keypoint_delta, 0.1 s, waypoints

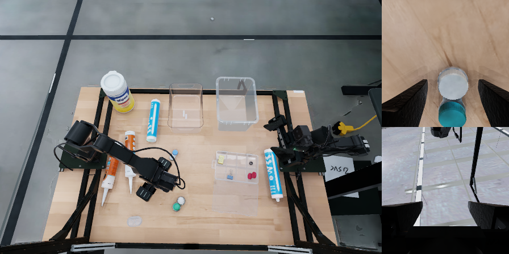R 269 713 274, -85 -53 -4, 12 -10 -99, 80. L -153 1020 179, 0 100 1, -51 1 -86, 48. Camera 1040, 0 92 40, 100 0 0

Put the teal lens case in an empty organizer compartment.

R500500499500500501500500501 L499506500524501536481501463
